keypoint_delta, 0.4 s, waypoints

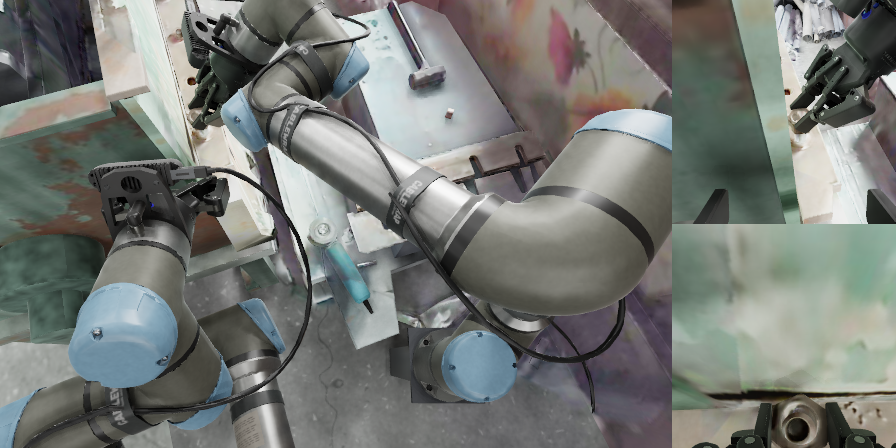R -243 585 419, -67 72 -21, -30 0 95, 38. L -225 498 252, -18 57 80, 98 9 16, 88. Camera 911, 2 94 34, 100 -2 0

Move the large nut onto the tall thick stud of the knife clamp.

R500506500488500537511500464 L500500500
